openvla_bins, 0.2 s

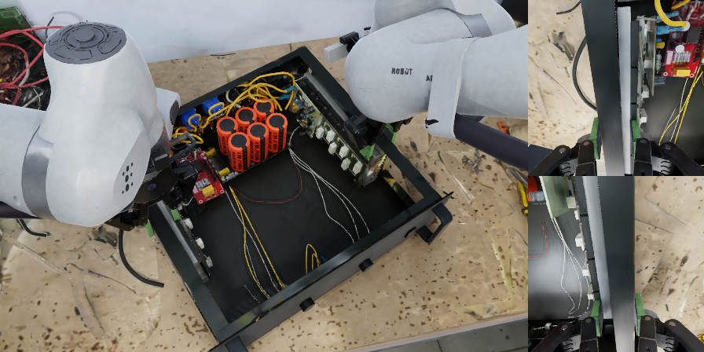R 183 -52 791, 3 55 83, 85 -45 27, 37. L -152 63 713, 0 52 85, 85 -45 28, 34. Camera 771, 0 -49 -87

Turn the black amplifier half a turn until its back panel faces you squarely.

127 127 129 128 127 127 0 128 129 127 129 127 127 0
